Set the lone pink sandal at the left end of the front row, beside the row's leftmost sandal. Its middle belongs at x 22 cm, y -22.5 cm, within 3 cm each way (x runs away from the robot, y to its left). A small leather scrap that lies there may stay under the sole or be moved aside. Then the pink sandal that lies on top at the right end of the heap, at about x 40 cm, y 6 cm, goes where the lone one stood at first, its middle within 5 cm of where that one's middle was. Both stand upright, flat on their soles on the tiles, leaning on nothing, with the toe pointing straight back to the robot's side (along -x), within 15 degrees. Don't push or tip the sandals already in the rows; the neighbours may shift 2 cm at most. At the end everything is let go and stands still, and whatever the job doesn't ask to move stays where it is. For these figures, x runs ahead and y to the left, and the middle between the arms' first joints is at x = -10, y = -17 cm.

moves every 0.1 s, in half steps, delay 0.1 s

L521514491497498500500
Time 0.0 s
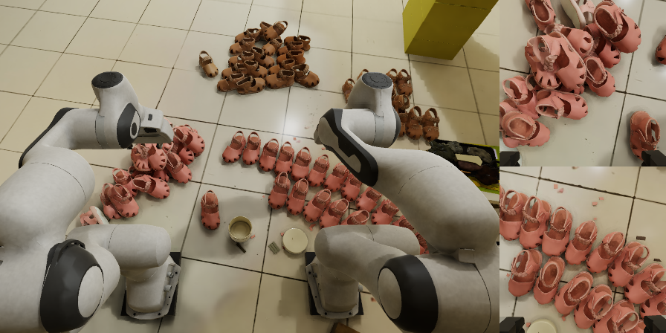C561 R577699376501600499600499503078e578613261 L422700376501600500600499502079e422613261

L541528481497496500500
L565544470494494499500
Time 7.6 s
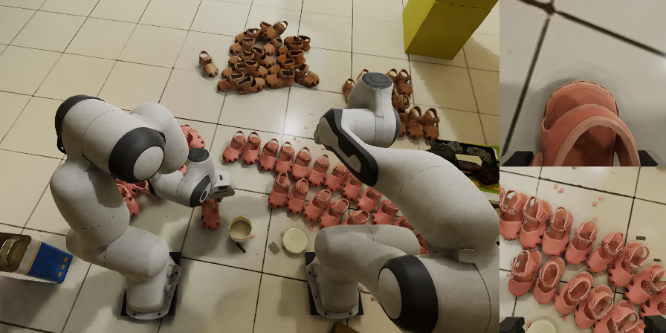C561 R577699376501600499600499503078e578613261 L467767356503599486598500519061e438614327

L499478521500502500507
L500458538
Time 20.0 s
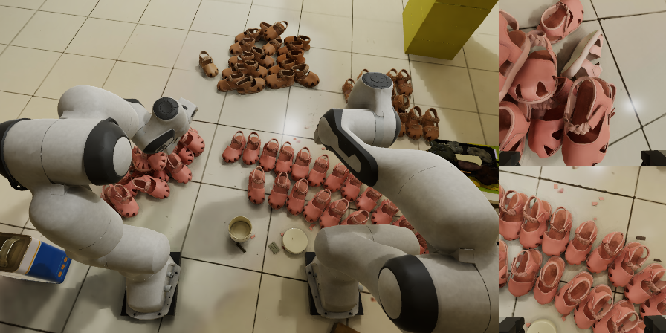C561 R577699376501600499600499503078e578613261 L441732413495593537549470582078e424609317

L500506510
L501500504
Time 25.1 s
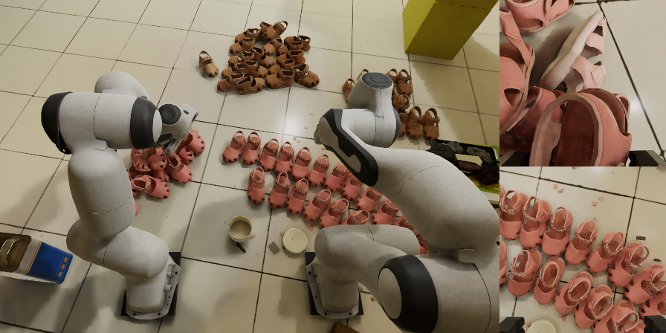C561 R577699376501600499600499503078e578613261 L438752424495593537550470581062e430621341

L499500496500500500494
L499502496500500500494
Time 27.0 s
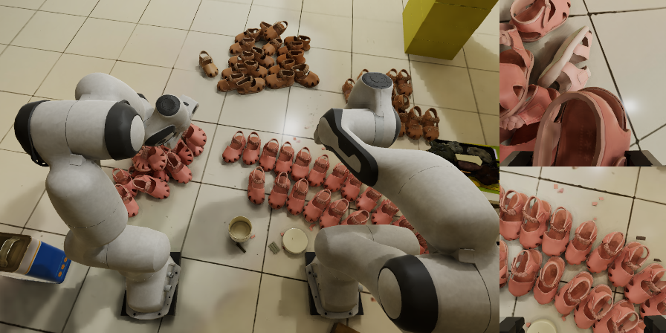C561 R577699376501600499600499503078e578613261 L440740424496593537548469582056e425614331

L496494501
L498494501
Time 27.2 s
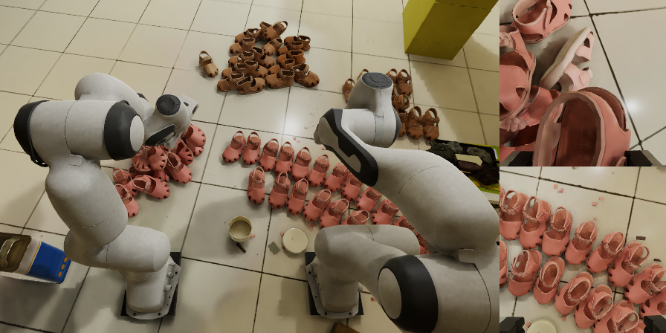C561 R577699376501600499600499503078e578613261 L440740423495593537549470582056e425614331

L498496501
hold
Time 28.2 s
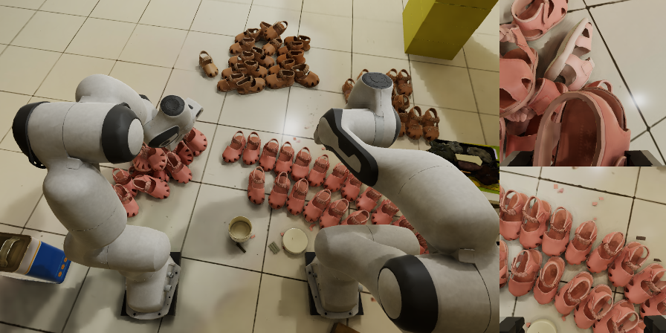C561 R577699376501600499600499503078e578613261 L445741417494594532560478577056e426613328

L540496431487528513500
L540496428487532515500
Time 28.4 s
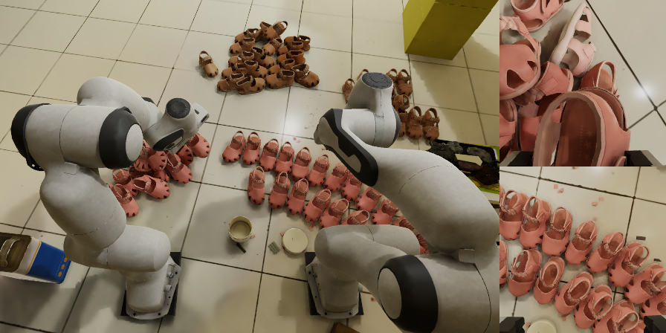C561 R577699376501600499600499503078e578613261 L448741413493595529566483573056e426612325

L533498439488528514500
L537500430487530515500
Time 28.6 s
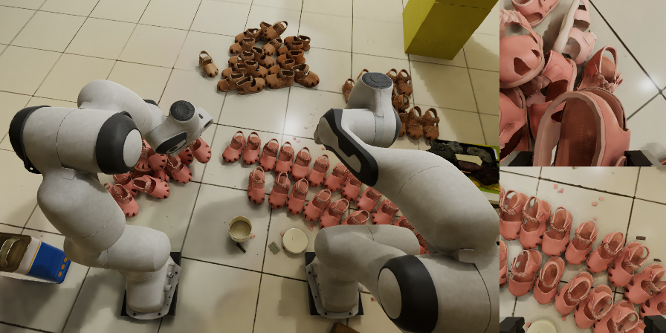C561 R577699376501600499600499503078e578613261 L451741407491596526573488568056e427611323

L538502425487532515500
L534502436487528513500
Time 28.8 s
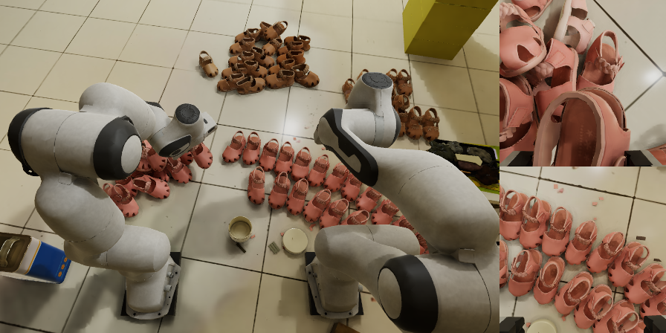C561 R577699376501600499600499503078e578613261 L453742402489597523578494562056e428610320

L533506429487528513500
L532508424487532515500
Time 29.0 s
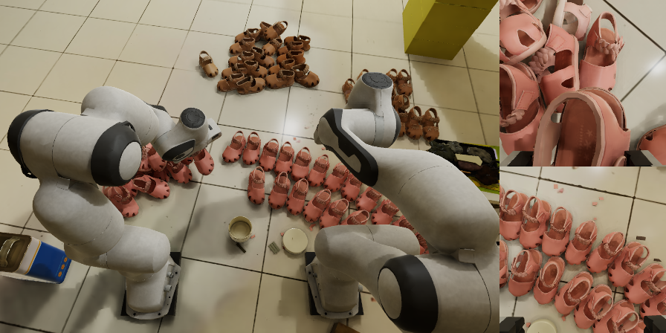C561 R577699376501600499600499503078e578613261 L456742397488597520582498557056e428610318

L527508433488528514500
L527510428488530514500
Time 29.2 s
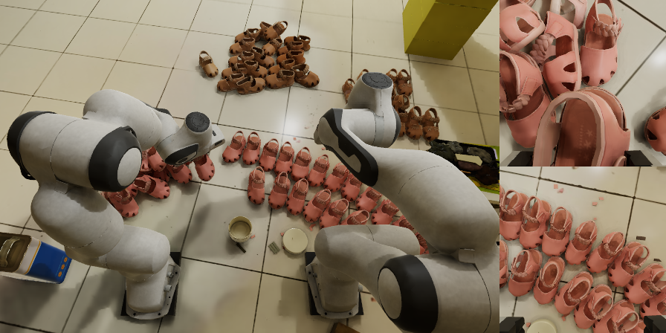C561 R577699376501600499600499503078e578613261 L458744391485597518587504550056e429609316

L525512425485532514500
L521512433487528513500
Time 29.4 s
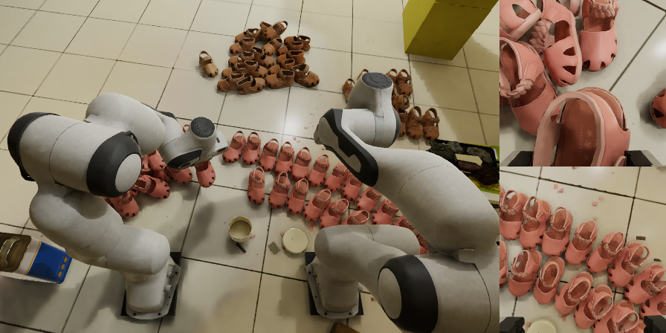C561 R577699376501600499600499503078e578613261 L459745386483597516590509543056e430609314

L522514427487528513500
L522518422487530515500
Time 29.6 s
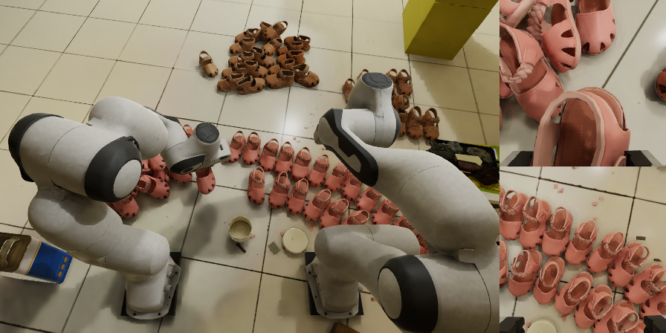C561 R577699376501600499600499503078e578613261 L461746381481597513592514536056e431608313

L520516428488528514500
L522518424488530514500
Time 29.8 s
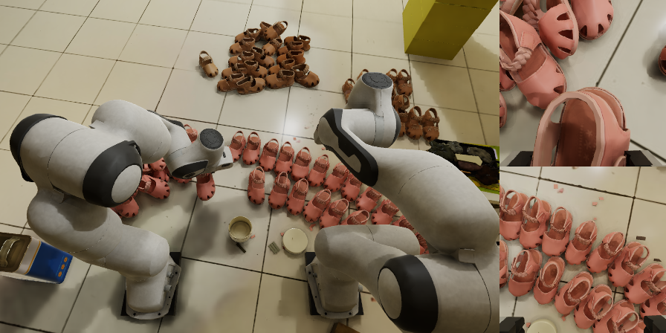C561 R577699376501600499600499503078e578613261 L462748374477597511594519528056e431608312

L522520422487532513500
L519518430487530513500
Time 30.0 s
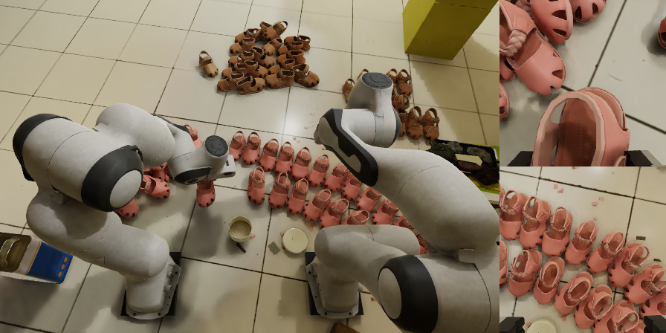C561 R577699376501600499600499503078e578613261 L464750369475596509595523519056e432608311

L518534438489526511500
L516544452492520509500
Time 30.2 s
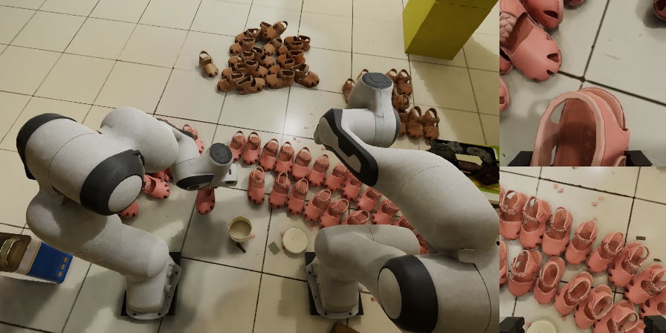C561 R577699376501600499600499503078e578613261 L465752363472596508596527512056e433608310

L514552463493516508500
L515556471494512505500
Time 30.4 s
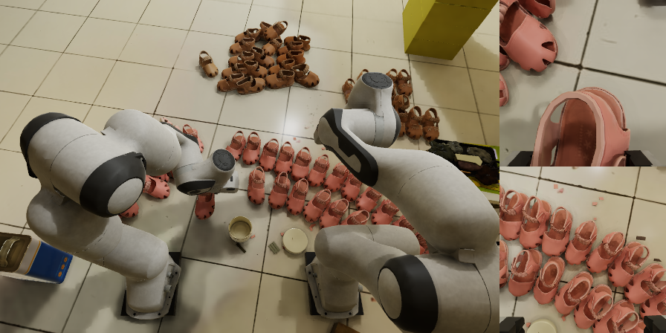C561 R577699376501600499600499503078e578613261 L465754360470595508595529506056e434609312

L517550479495506504500
L520548490
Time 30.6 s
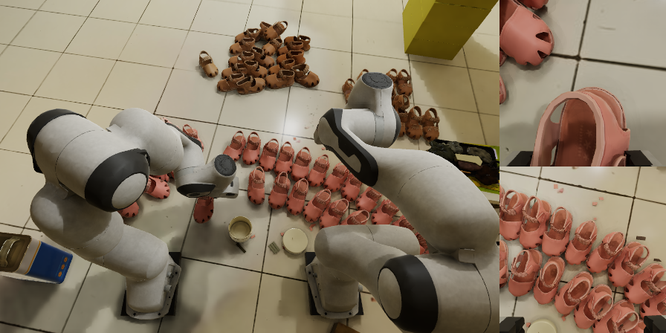C561 R577699376501600499600499503078e578613261 L464757357468595507595532502056e435609314

L523544500
L523542507
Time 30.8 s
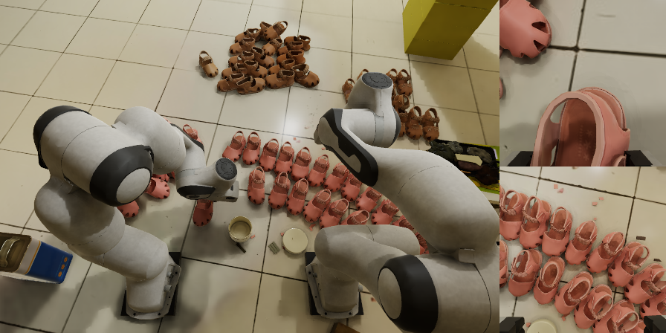C561 R577699376501600499600499503078e578613261 L464759356467594507594533501056e436610317

L523542510
L522542508
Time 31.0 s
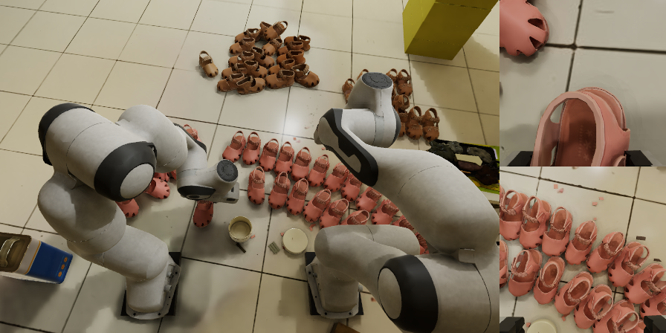C561 R577699376501600499600499503078e578613261 L464760356467594507594533501056e437611319

L520542510501496494500
L522540508501496494500
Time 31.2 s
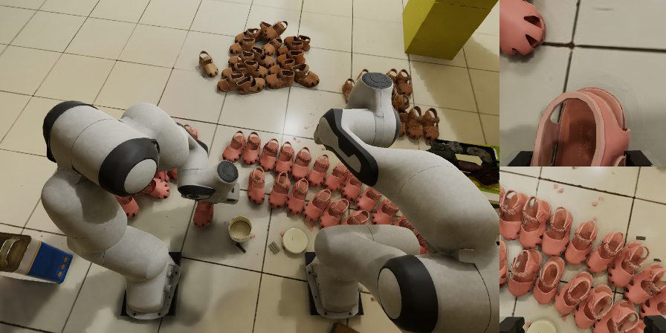C561 R577699376501600499600499503078e578613261 L464762356467594507594533501056e437612321

L520536510501496494500
L521530507
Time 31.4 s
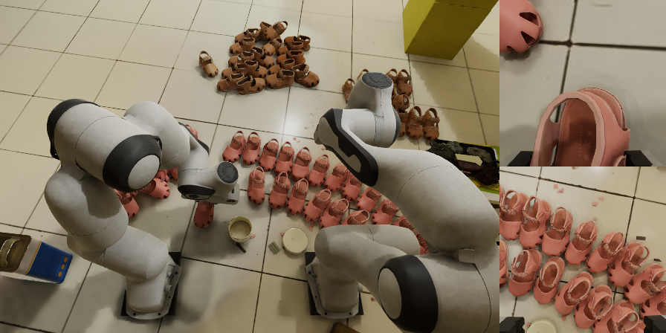C561 R577699376501600499600499503078e578613261 L464763356467594507594533501056e438613323

L519524508
L519522508
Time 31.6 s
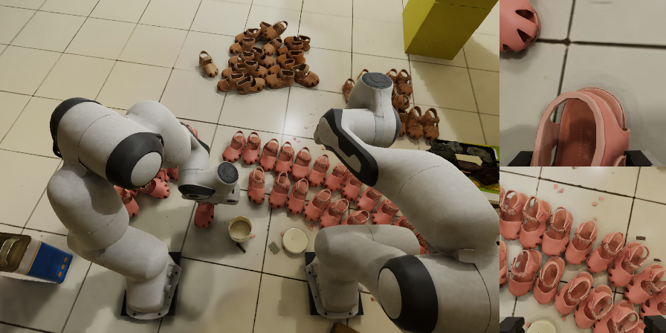C561 R577699376501600499600499503078e578613261 L464764356467594506594533501056e438613324

L519518508
L519518508
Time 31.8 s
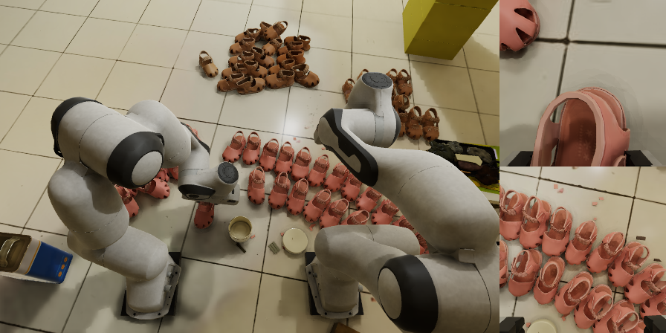C561 R577699376501600499600499503078e578613261 L465764356468594507595532501056e439613325

L516516505
L511514504
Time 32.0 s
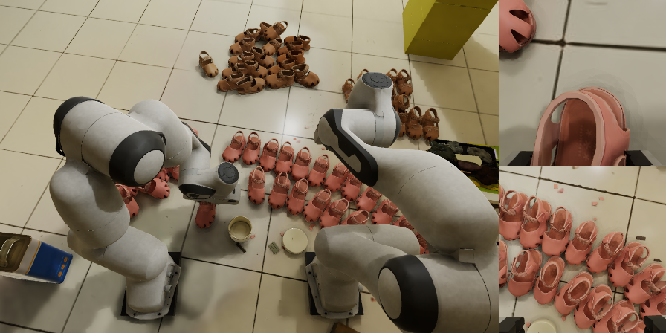C561 R577699376501600499600499503078e578613261 L466765357469595507595531501056e439614326

L507508502
L504504502
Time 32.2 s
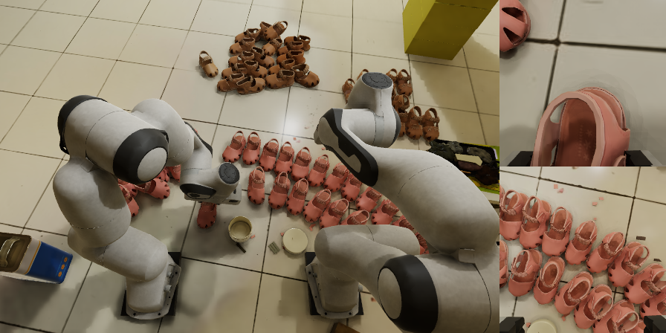C561 R577699376501600499600499503078e578613261 L466766357469595507595531502056e440615327

hold
hold
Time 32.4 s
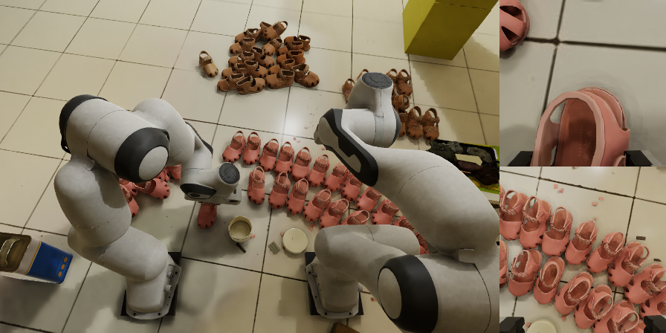C561 R577699376501600499600499503078e578613261 L466767357469595507595531502056e440615328

hold
L501498502500502500523
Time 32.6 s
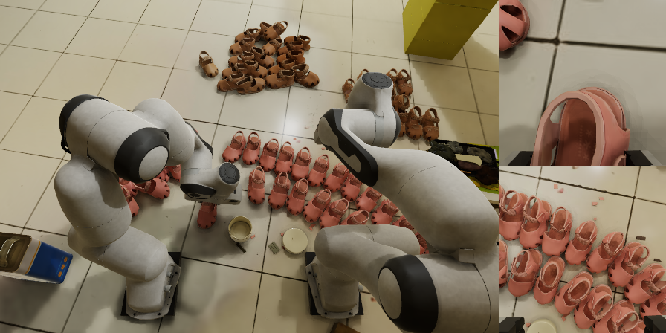C561 R577699376501600499600499503078e578613261 L466767357469595507595531503056e440615328

L501498502500502500523
L500500500500502500514
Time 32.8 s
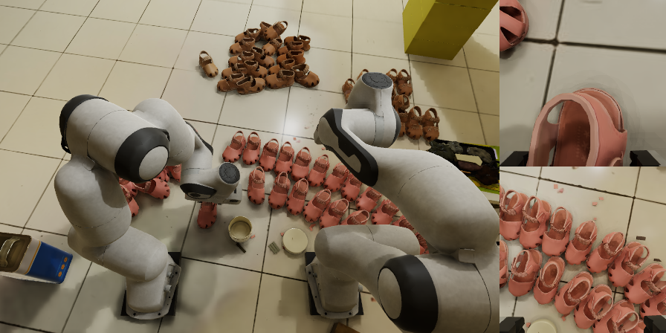C561 R577699376501600499600499503078e578613261 L467767357470595507595530502079e440615328

L496498498
L495498497
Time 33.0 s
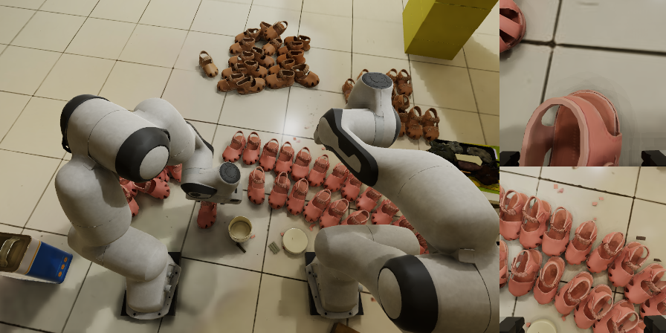C561 R577699376501600499600499503078e578613261 L467767357470595507595530502078e440615328

L495498497
L492476509
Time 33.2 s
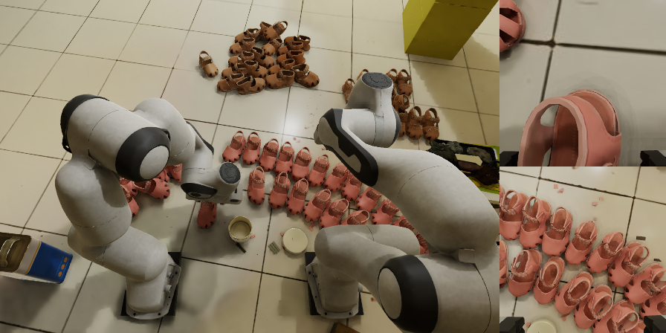C561 R577699376501600499600499503078e578613261 L467767357470595507595530502078e440615328

L490454520
L487420538
L482386555
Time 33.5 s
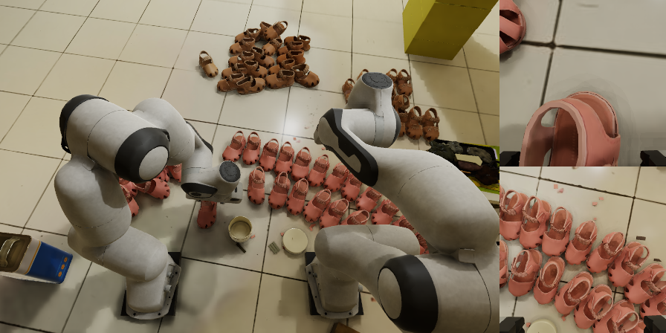C561 R577699376501600499600499503078e578613261 L468765359470595506596529503078e439614326

L476372557
L473370554504504505500
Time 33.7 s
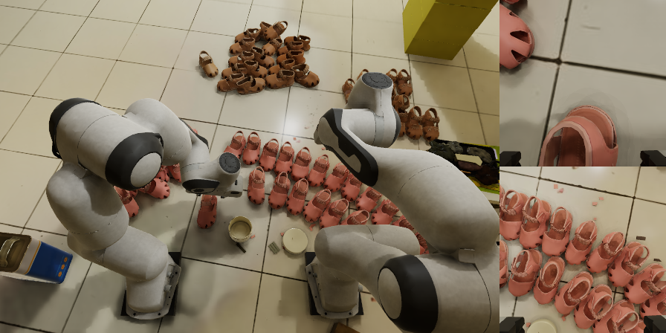C561 R577699376501600499600499503078e578613261 L468757364471595505596529503078e437611319

L475404530502504503500
L479440509
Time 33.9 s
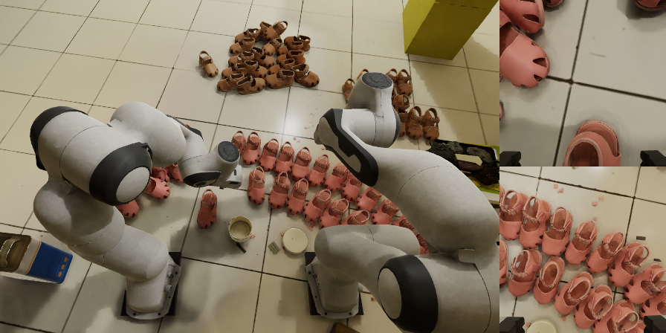C561 R577699376501600499600499503078e578613261 L467749369471595507596529504078e434609312

L482470494
L482486486495502504500
